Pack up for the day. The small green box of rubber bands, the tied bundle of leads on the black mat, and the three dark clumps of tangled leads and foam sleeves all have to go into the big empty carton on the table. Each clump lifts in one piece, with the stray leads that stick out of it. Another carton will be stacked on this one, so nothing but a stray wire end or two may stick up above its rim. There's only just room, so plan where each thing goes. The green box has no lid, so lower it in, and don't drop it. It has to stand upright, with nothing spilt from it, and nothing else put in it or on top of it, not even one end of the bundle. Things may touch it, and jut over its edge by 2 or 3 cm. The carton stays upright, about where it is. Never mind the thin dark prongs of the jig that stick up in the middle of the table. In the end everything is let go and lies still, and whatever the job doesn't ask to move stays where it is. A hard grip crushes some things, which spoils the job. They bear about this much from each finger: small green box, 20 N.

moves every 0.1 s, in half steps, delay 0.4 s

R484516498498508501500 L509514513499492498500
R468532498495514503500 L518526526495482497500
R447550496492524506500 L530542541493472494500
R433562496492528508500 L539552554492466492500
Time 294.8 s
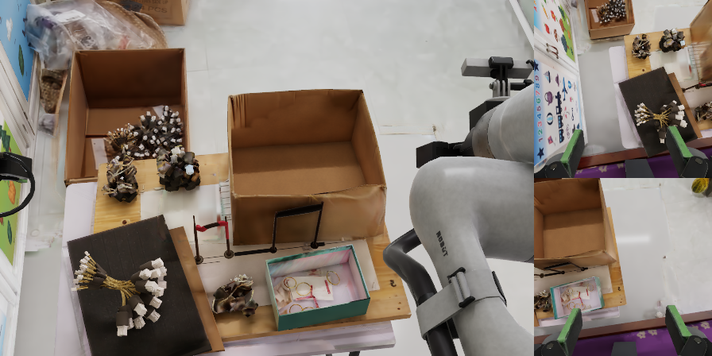C554 R568685384497587549600503500086e555642234 L403686381501588547600498501085e421643232

R435560497494530509500 L536552557492464492500
R434564499494530509500 L536556559492462492500
R434564499494532509500 L535556561492460490500
R436560499494532509500 L533550561492462490500
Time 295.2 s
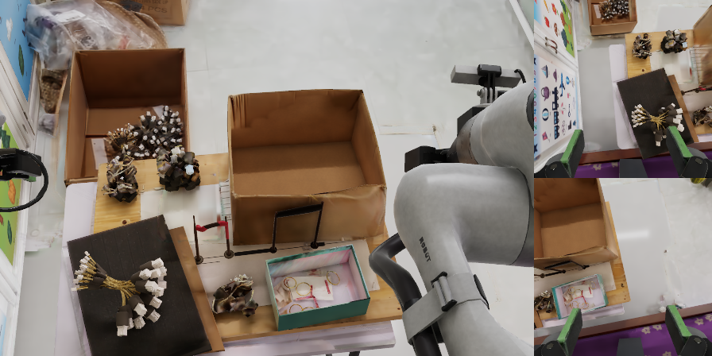C554 R563689383499589546600504494086e554641234 L406690383500589546600496508085e422640235

R434562501494532509500 L535548563492462490500
R430564500494532509500 L538546566492462490500
R432562500494530509500 L538542566492462490500
R430564500492532508500 L540546569492462490500
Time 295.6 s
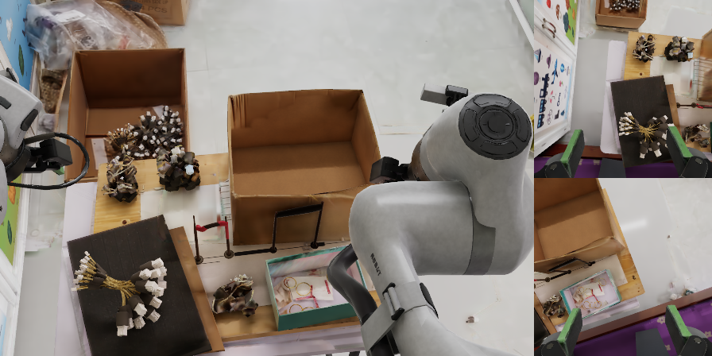C554 R554699382503591541598507479086e551640236 L412699390496591541597493525085e425632245

R427566501491532510500 L541548571492460490500
R431564502493530511500 L540546569492462490500
R427566501493532511500 L542548569492462490500
R426568499491532510500 L543550572493462488500
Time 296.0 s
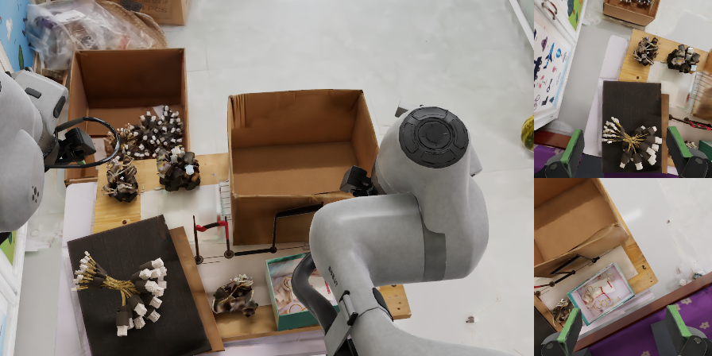C554 R545708381506593536593508464086e548637239 L417707397492593536590491542085e428625256

R428566499491530510500 L542546569492464490500
R425566501491532510500 L541548571492462490500
R421566502491532512500 L542550573492462490500
R423560502491530512500 L539546571494464492500
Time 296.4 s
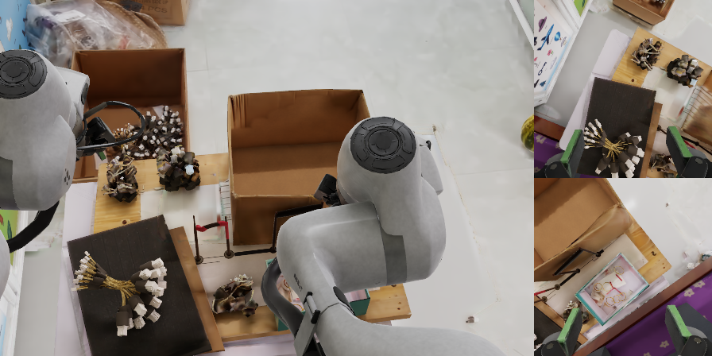C554 R535718380508595531586509451086e546633244 L422715404490595530581490558085e430619270

R422562504491532512500 L541550573494464492500
R422562506489534511500e460464587 L540550575494462492500
R426560507489532510500 L539548572494464490500
R425562509489532510500 L541550573494464490500
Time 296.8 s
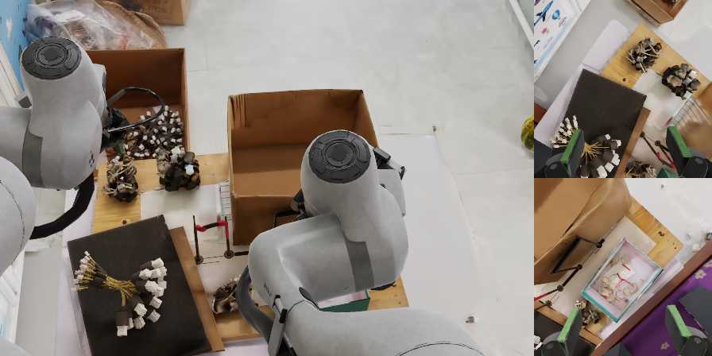C554 R526728379509596526578509438086e543628251 L428722411490597524568489572085e430616285

R421564508489534511500 L542552573492462490500
R423562508489532511500 L541550571492464490500
R419564507488534513500 L543550572492464490500
R417566507488534513500 L543552570490462491500
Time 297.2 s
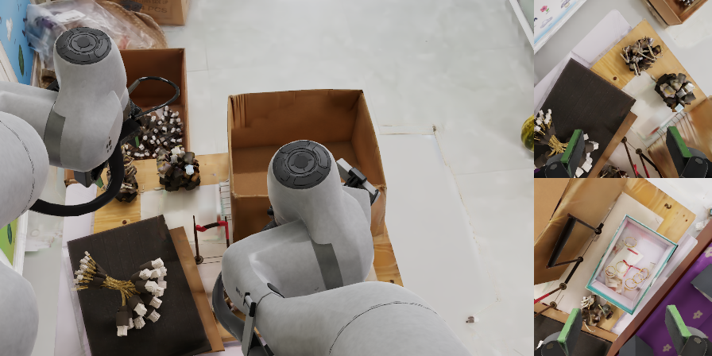C554 R517737377509597520568509427086e539624261 L434730418490598518554490583085e427616300

R420564505488534513500 L541548565489464493500
R420566505488534513500 L545550566489462493500
R418566505489534511500 L546552566490462491500
R422562506489530511500 L543550563489464493500
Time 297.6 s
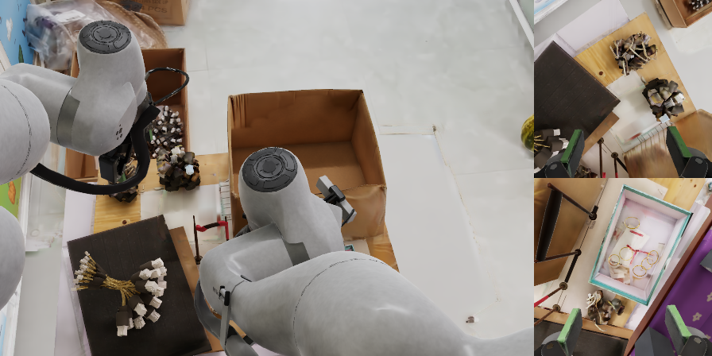C554 R507746377509599515556507417086e535620273 L439738426492599513538490592085e421618315

R424558506489528511500 L537548562489466493500
R432546507491524512500 L531542556491470495500
R442530509492520514500 L520526543494480498500
R440524507491520518500 L517520538496482501500
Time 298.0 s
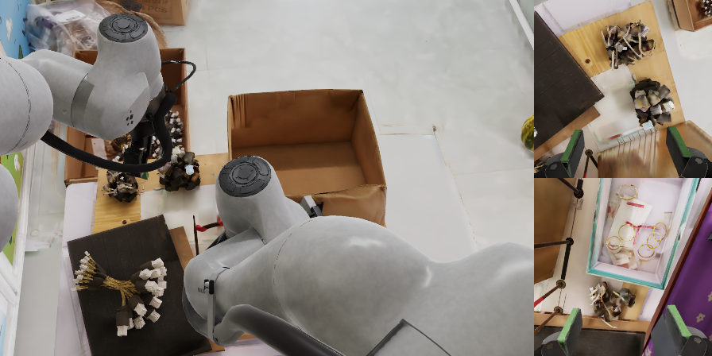C554 R498756376507599509542505409086e534618289 L445746434496600508521493598085e416623330

R443522503491518518500 L513514535495484503500
R452522502492516514500 L512512532497484503500
R461518500494512509500 L507508527497488503500
R468516502495510505500 L506508524499490504500
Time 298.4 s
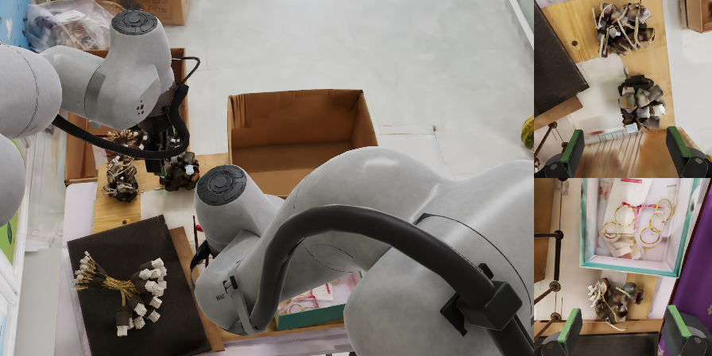C554 R492763376508599506533503406086e540617309 L450753440500600503507497600085e413629340

R474512503497510503500 L503506521499492504500
R478512506499508502500 L503506521499492504500
R480512507499508502500 L505506520497490503500
R480512507499508502500 L505506520497490505500
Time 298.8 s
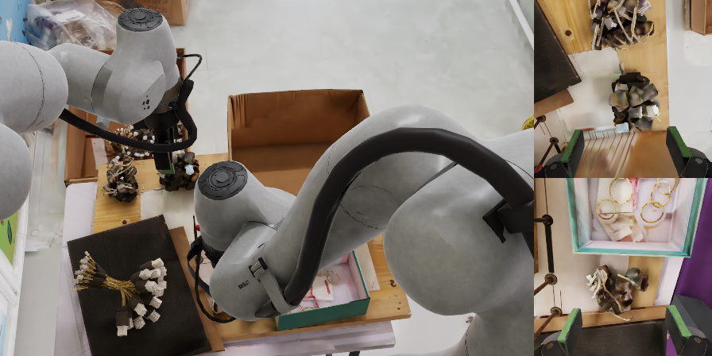C554 R486767375502600502526501404086e549620323 L452755443501600501501499600085e413632344

R481512507499508502500 L505506520497492505500
R485508508500506500500 L504502518499494504500
R490504508 L500498515499496504500
R494500509 L497496510500496506500
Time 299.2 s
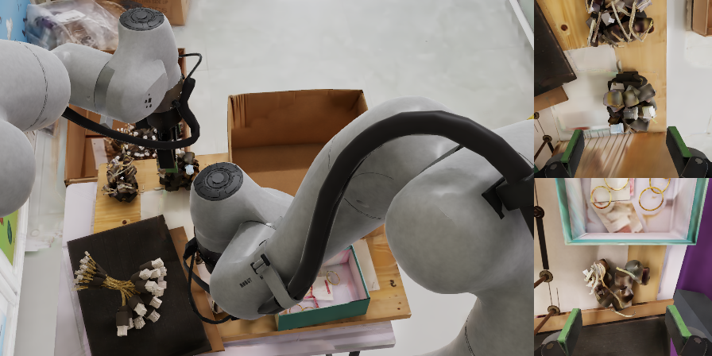C554 R483769375500600500523500403086e550622327 L453757444502600501497499600085e413634346

R497498510 L495494509500498506500
R497498510 L496494507500498506500
R499498510 L496494507
R498498508 L496494507
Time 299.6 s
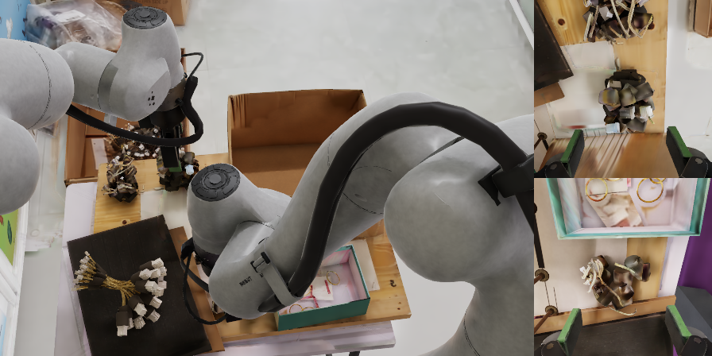C554 R482770374500600499521499402086e550623330 L454758446503600500495500600085e414636348

R500500506 L497496503
hold
hold
hold
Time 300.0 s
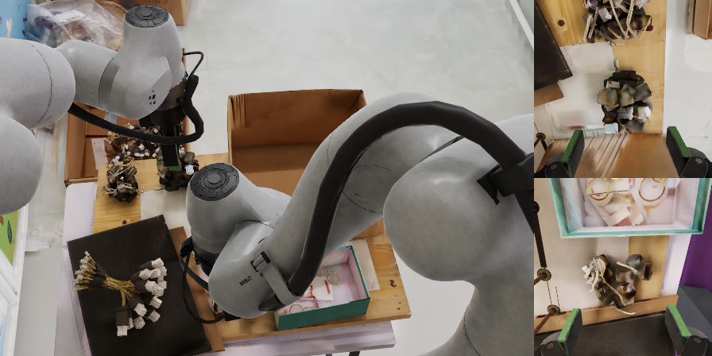C554 R481770375500600500520500402086e550623330 L454757446501600500494500600085e414636348

hold
hold
hold
R500518500
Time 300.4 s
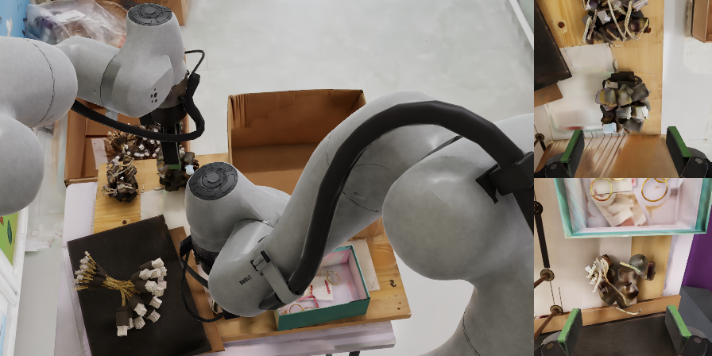C554 R481770376500600500520500402086e550623331 L454757447500600500494500600085e415636348

R500536500
R500554500
R494564498
R490560499498502506500
R486552498498502508500e475528539
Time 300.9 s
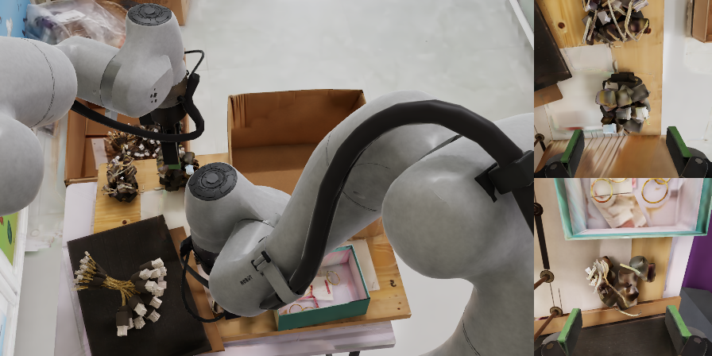C554 R482771376501600501520500402086e550624332 L454757447500600500494500600085e415636348

R484532500498500508500e478516521
R485516500500500506500
R485502500500500506500
R487496501500500506500
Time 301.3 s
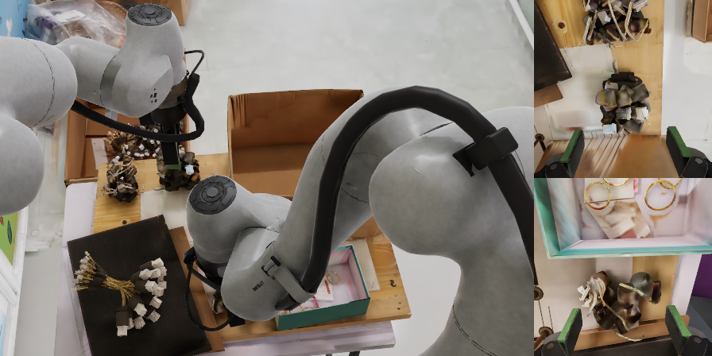C554 R484779376503600500520500402086e548628338 L454757447500600500494500600085e415636348

R489494501500500506460
R492494500500500506460
R494494498500500506460
R497496497499500504460
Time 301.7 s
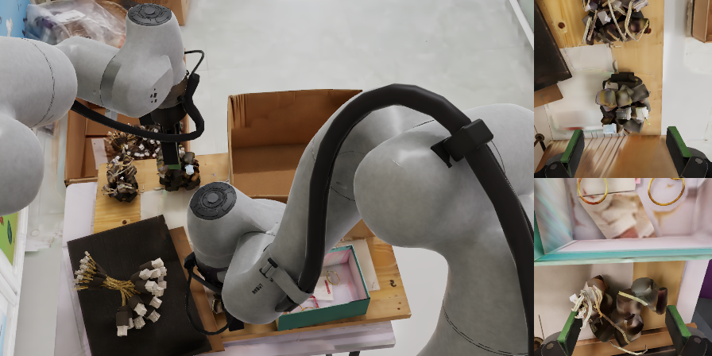C554 R483783376503600500520499402086e546630341 L454757447500600500494500600085e415636348

R501498496499500502460
R503498495498500499460
R505472495500498500460
R505448495
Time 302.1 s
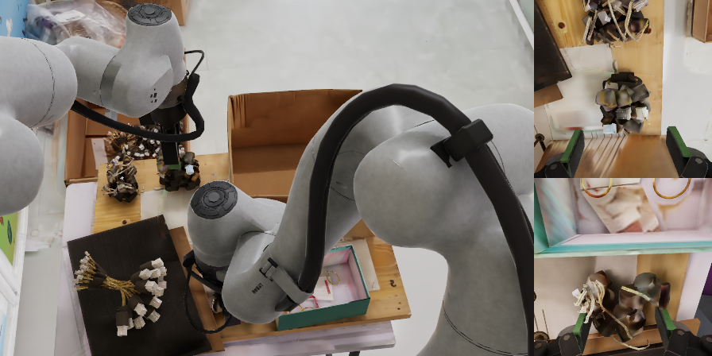C554 R481782377500600500520500402067e546630341 L454757447500600500494500600085e415636348

R505416497e503446405
R513392499e495434372
R521412499504498493490
R527442499505498489490
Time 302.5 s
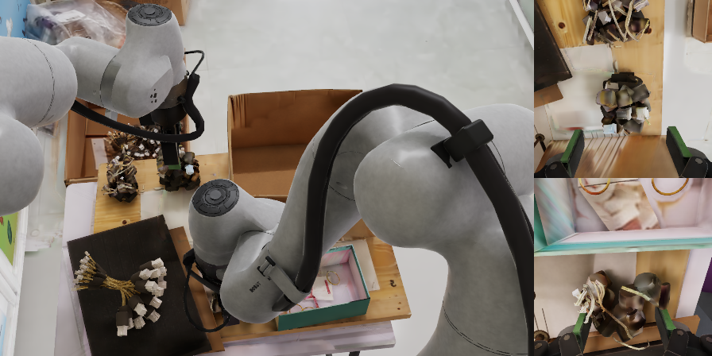C554 R481781376499600499519499402067e546629340 L454757447500600500494500600085e415636348

R530474496505498489490
R524490494503498490490
R518496494500498494490
R513494497
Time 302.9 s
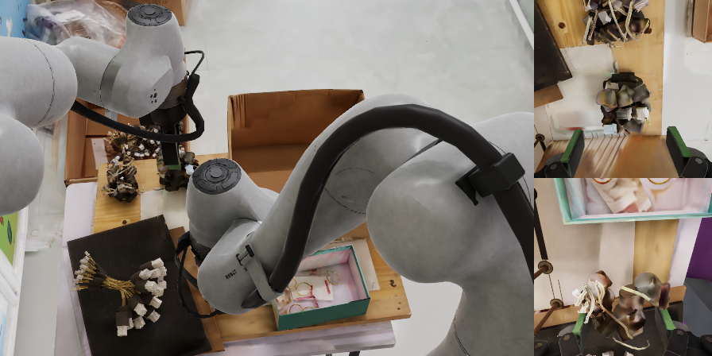C554 R478770377496600499519499402067e547623330 L454757446500600500494500600085e415636348

R510494501
R506494502
R502496501
hold
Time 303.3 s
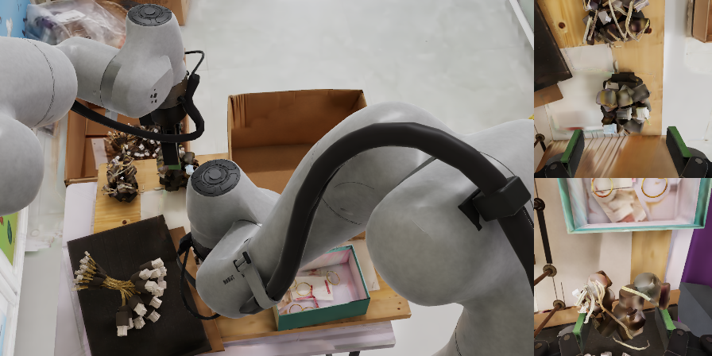C554 R481768376498600500519500402067e546621325 L454757446500600500494500600085e415636348

hold
hold
hold
hold
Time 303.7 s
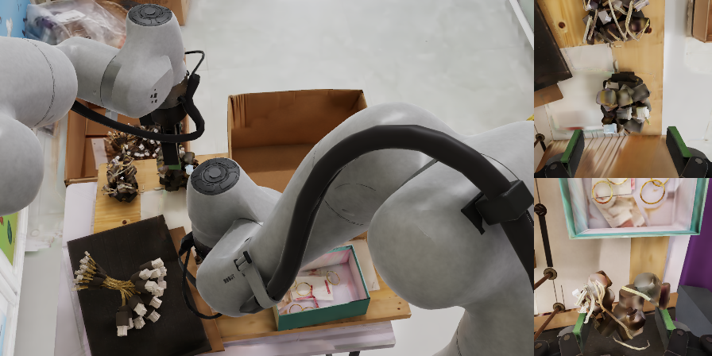C554 R482767376500600500520500402067e546621324 L454757446500600500494500600085e415636348

R498474501
R498448501
R499410504504500499490
R504382507507500496490
R513362514512500493490
R518350519517498492490
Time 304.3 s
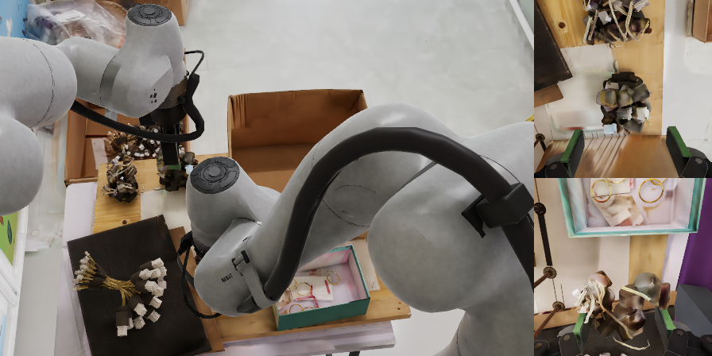C554 R481766375499600499519499402067e545620321 L454757446500600500494500600085e414636348

R522354541518500494490
R530360560518500496490
R535396578513502499490
R539430587510504503490
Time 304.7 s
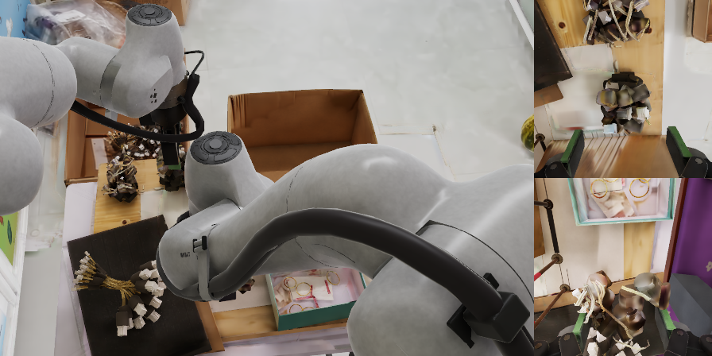C554 R481753375497600497518497402067e539617302 L454757446500600500494500600085e414636348

R535458584505504503490
R540480591
R540490600504502501490
R536498599
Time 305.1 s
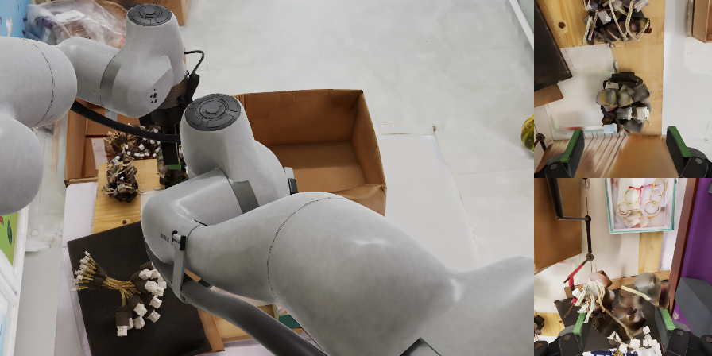C554 R484734383500600506517506402067e534618284 L454757446500600500494500600085e414636348

R532502606505502503490
R531504610505502503490
R525504606505502505490
R525504608507504506490
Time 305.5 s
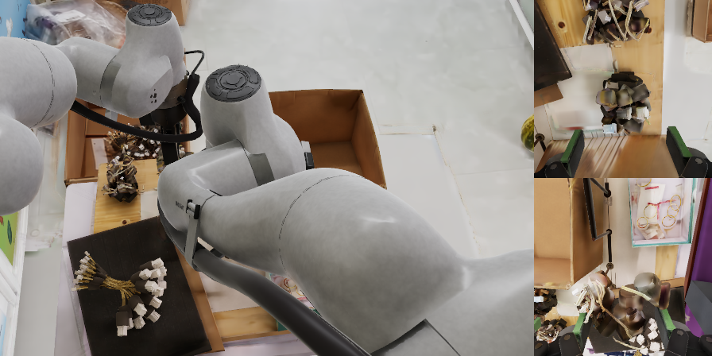C554 R491730393500600509515509402067e535618288 L454757447500600500494500600085e414636348

R524506612507506506490
R523506608507506506490
R522506610507506506490
R524508612507506506490
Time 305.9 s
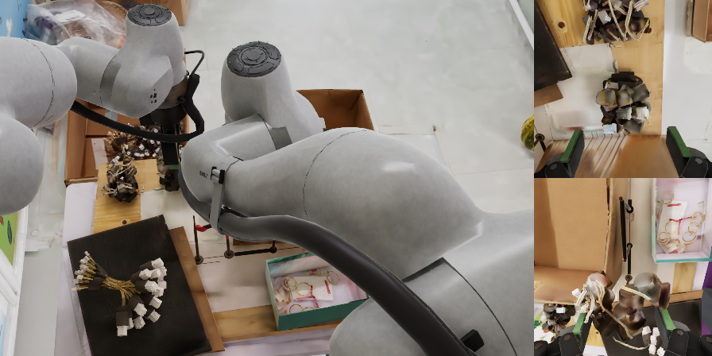C554 R497730405500599511516511402067e538617298 L454757447500600500494500600085e414636348

R525508608507506506490
R526510611507508506490
R530514614509508506490
R528514611509508506490
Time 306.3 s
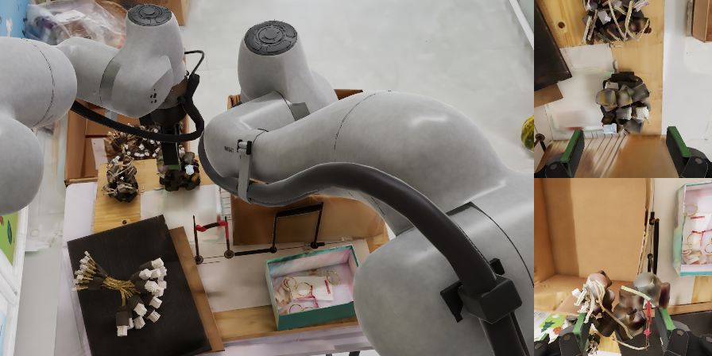C554 R502730418501599514515514402067e544617309 L454757447500600500494500600085e414636348

R528528611509508506490
R526540611509508506490
R522546603509508506490
R514568593507506506490
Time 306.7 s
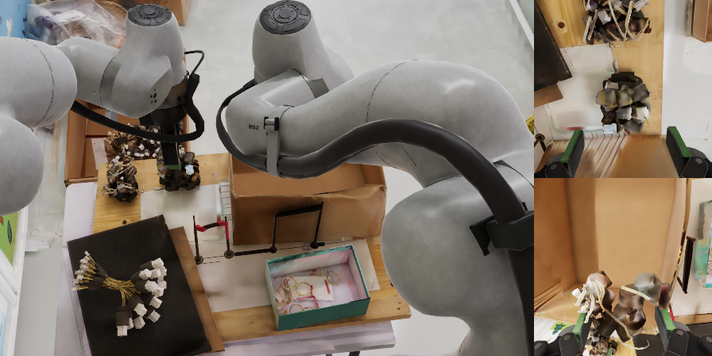C554 R507729430500598517513517402067e551619319 L454757447500600500494500600085e414636348

R508584585505506505490
R505588574503504505490
R500602562
R496610553e506562586
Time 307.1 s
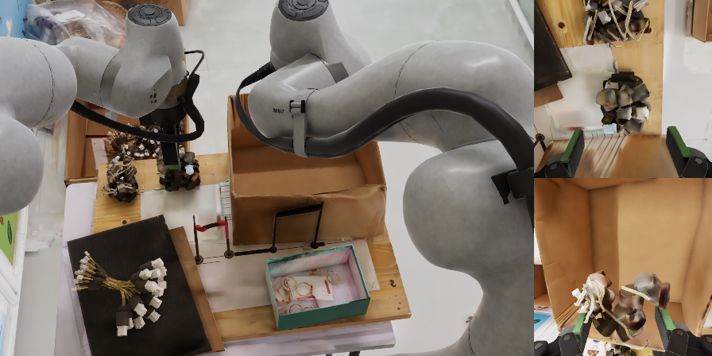C554 R513732442500598521511521403067e557623329 L454757446500600500494500600085e414636348

R494608544e500558579
R492614539
R492616537
R495610536
